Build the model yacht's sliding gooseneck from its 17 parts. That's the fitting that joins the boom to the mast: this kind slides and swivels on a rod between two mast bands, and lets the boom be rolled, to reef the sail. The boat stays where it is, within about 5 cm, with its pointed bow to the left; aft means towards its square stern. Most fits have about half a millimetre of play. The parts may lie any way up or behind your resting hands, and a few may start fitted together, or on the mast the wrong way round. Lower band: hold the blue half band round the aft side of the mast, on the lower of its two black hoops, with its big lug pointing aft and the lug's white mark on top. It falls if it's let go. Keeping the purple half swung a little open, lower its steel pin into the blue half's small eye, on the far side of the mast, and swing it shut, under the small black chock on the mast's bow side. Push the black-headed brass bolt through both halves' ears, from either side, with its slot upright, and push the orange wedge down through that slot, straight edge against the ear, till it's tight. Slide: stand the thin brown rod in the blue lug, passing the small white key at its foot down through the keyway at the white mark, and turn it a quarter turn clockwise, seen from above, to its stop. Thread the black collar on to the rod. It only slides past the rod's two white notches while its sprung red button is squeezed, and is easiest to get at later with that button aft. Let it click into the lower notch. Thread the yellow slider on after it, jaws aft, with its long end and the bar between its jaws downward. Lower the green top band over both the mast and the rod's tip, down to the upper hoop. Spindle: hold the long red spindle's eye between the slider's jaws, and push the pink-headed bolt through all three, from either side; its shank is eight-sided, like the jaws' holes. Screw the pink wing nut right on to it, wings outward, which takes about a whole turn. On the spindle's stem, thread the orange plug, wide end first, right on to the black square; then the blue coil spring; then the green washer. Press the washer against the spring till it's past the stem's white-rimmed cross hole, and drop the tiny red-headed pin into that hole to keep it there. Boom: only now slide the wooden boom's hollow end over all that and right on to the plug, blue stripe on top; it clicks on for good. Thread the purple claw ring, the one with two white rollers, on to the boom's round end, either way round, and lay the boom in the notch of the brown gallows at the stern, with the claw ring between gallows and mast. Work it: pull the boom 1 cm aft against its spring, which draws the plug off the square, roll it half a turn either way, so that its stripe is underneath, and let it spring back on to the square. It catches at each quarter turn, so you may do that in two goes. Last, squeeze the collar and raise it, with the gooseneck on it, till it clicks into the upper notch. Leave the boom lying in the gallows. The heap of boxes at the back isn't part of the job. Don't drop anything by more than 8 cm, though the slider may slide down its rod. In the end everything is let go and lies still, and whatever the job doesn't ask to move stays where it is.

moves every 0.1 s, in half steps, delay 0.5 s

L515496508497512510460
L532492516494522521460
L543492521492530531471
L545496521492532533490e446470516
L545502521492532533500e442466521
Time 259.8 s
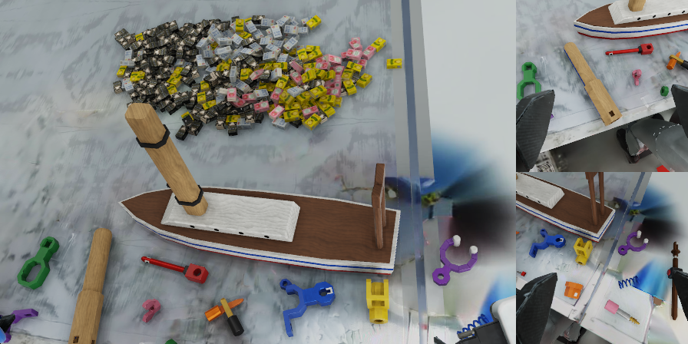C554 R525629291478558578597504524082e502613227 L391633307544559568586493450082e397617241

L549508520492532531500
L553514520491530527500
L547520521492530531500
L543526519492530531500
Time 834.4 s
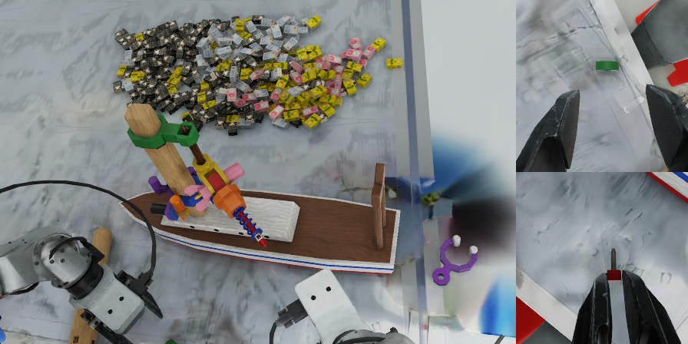C554 R489672304479586547591500541009e523606254 L426671307537588469438499421045e388604290

R532510514500548500492
R530510513500544500492
R527510511500538500492
R525510507500532500492
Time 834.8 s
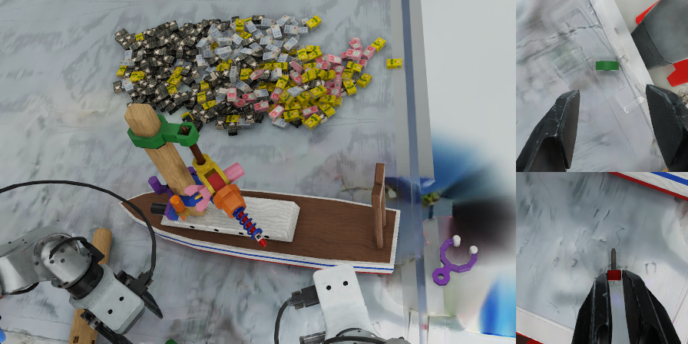C554 R494673306492586551599501514009e520609252 L426671307537588469438499421045e388604290

R517506504500520500492
R512504503500516502492
R512504503500514502492
R511506505500518502492
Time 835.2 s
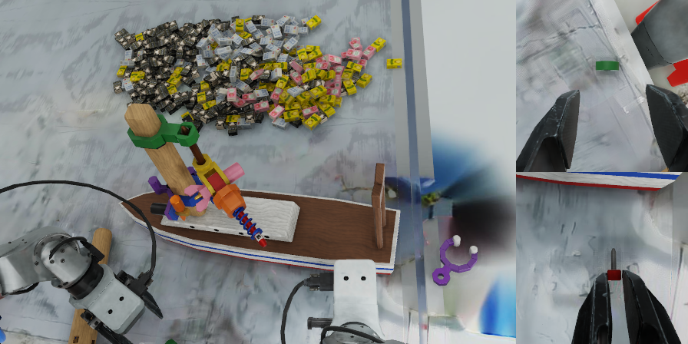C554 R498675309505586551599501488009e516612251 L426671307537588469438499421045e388604290

R510506503500518500492
R511506505500518500492
R511502505500514500492
R506502503500508500492
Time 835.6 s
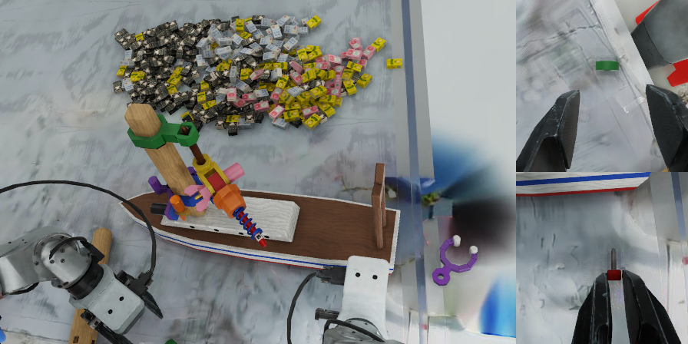C554 R501677310512586550597501475009e514614251 L426671307537588469438499421045e388604290

R503498506
R499496506
R499496506
R498496504
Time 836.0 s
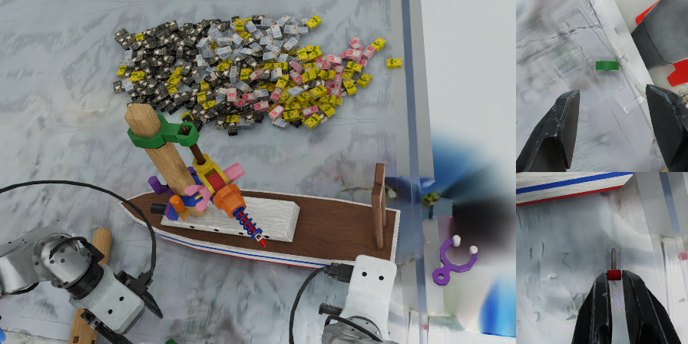C554 R502678310517586548594501466009e512615252 L426671307537588469438499421045e388604290

R496496504
R496496504
R498496504
R498496504
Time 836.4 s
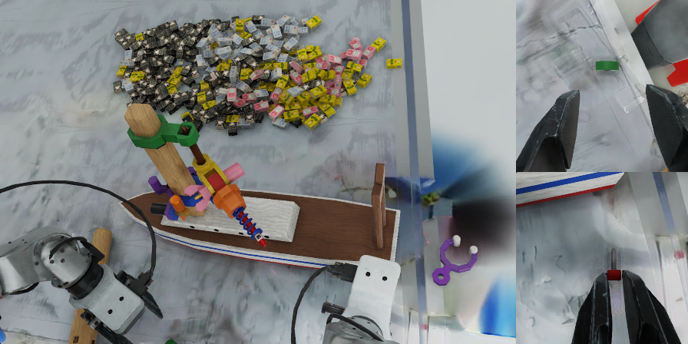C554 R503679310518586547593501463009e512615252 L426671307537588469438499421045e388604290

R496496504
R498496504
R498496504
R496496504
R498496504
R496496504
R498496504
R498496504
R498496504
R498496504
R498496504
R498496504
R498496504
R498498504
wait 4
R500504498502498500492
R500508498
R500514496504498502492
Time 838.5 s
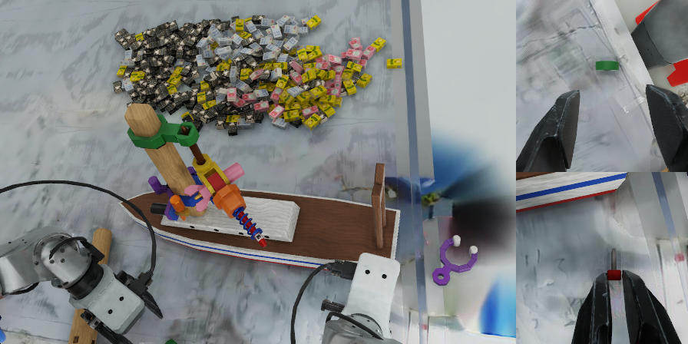C554 R503678311518586548593501463009e512615252 L426671307537588469438499421045e388604290

R501516492
R501516494502498500492
R499514494
R499514494
R499512494
R500512496
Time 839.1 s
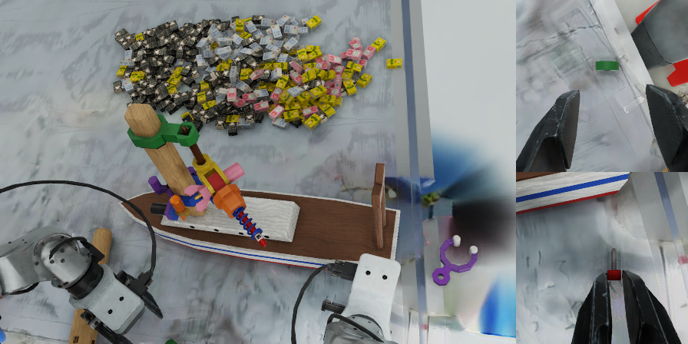C554 R503679311517585550593503464009e512615252 L426671307537588469438499421045e388604290

R500512498
R500510498
R500506496
R499506494
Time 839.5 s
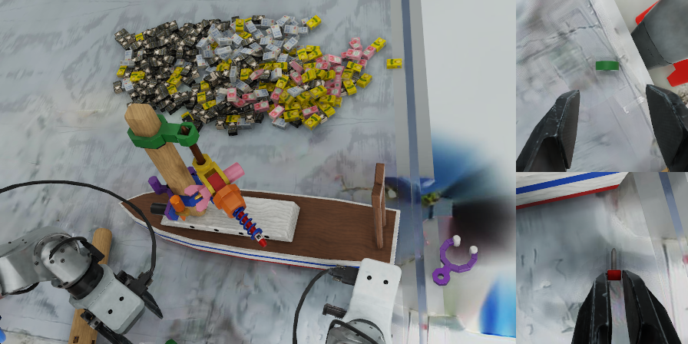C554 R503681311517585551593503464009e511616252 L426671307537588469438499421045e388604290

R500500500500500500492
hold
hold
hold
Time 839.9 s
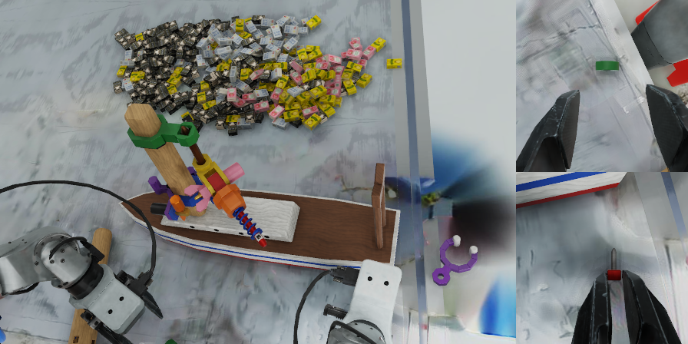C554 R503682311517584551593503464009e511616252 L426671307537588469438499421045e388604290

R500500498500500500515
R500500498500500500515
R500500500500500500513
hold
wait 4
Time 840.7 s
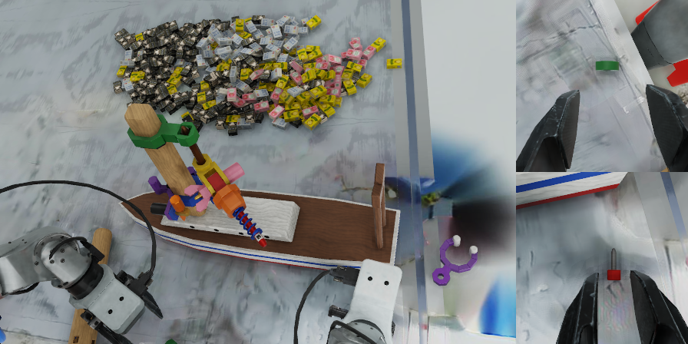C554 R503682311517584551593503464021e511616252 L426671307537588469438499421045e388604290

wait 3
R496480486
R491460475
R487446477508490497500
R485446490515480494500
R490450497521470487500
R490452501524464485500
R490454503526462483500
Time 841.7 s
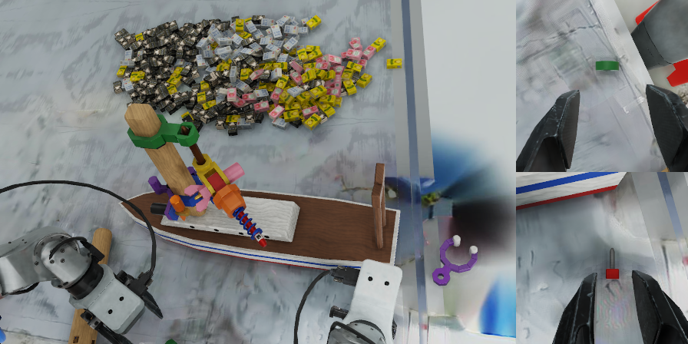C554 R504680310517584551593503464023e511615251 L426671307537588469438499421045e388604290

R490458503526460483500
R490460503524460485500
R492462501522458483500
R492464499520458484500
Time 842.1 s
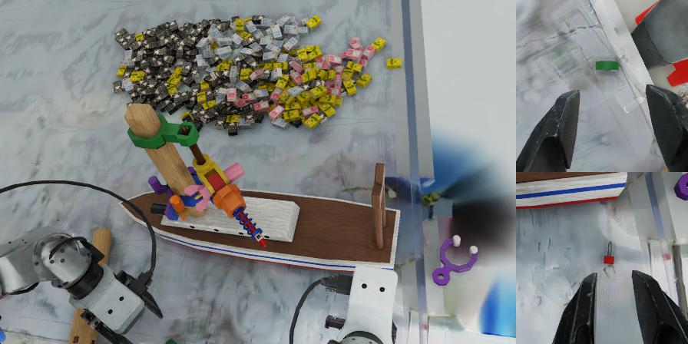C554 R503672308515579559597501475023e516612245 L426671307537588469438499421045e388604290

R490468499518458484500
R490472497518458484500
R492474497516458482500
R493476495514458480500
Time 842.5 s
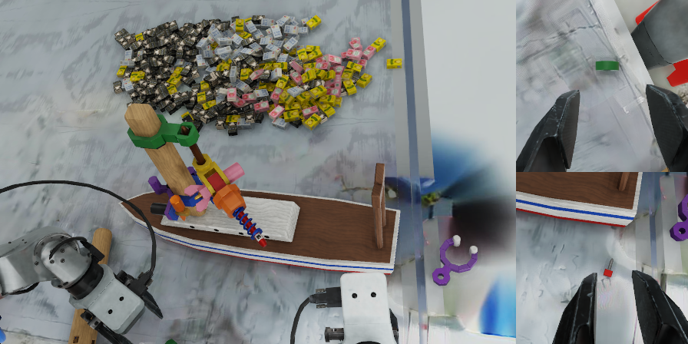C554 R502665308507568573600493497023e520607242 L426671307537588469438499421045e388604290

R497480494512458478500
R497482494512458480500
R498484496512456478500
R498486496510458479500
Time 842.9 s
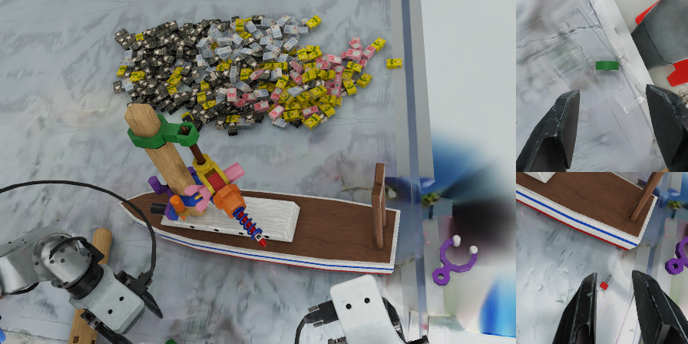C554 R501659309494560580596482520023e524602241 L426671307537588469438499421045e388604290

R500488496509458477500
R499492494507458477500
R501492494507458475500
R501496494505458473500
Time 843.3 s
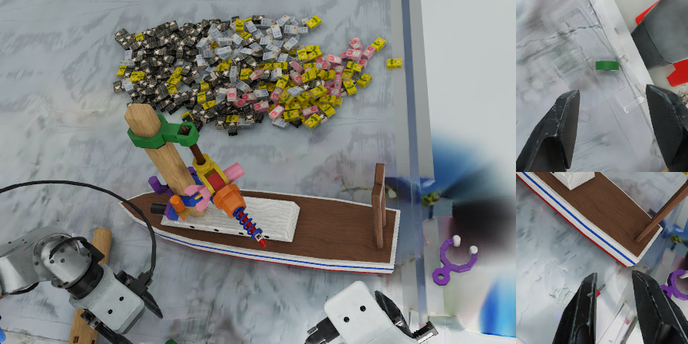C554 R500655308480555581586469541023e528597242 L426671307537588469438499421045e388604290

R503498494503460471500
R503500494503460471500
R505502493503462471500
R505504493502462470500
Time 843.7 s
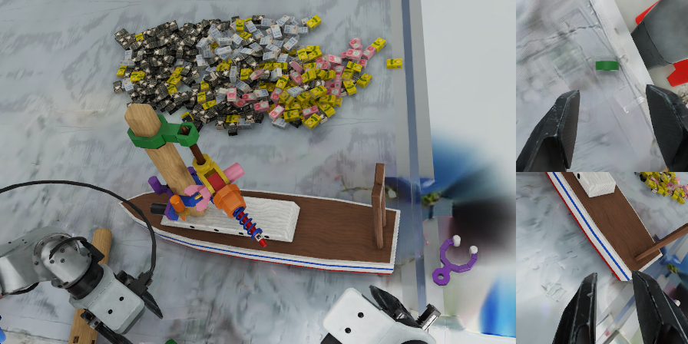C554 R499652308467553578568457559023e530593244 L426671307537588469438499421045e388604290

R507506493502464468500
R507508493500464468500
R505508495500464466500
R507510495500466466500
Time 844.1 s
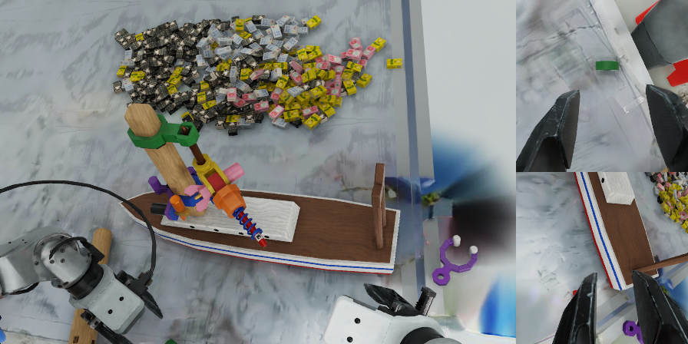C554 R499651308457557570544446571023e532590247 L426671307537588469438499421045e388604290

R509512495500466464500
R507514495500468464500
R510516497502468462500
R510516497502470462500
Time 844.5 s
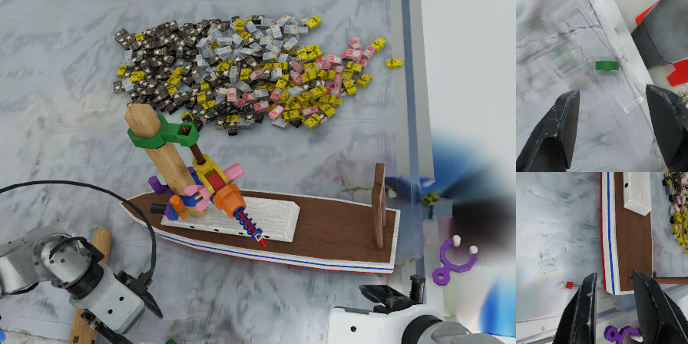C554 R498652307452564560517439578023e533588250 L426671307537588469438499421045e388604290

R512518499501470460500
R510518499501472460500
R510520501501472460500
R510522501503472459500
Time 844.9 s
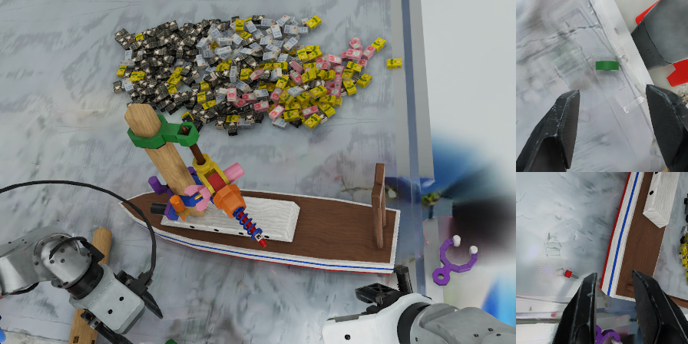C554 R498653306453573551489438578023e533587253 L426671307537588469438499421045e388604290

R510522501503474457500
R510524501505476457500
R510522503505476457500
R511524505507476455500
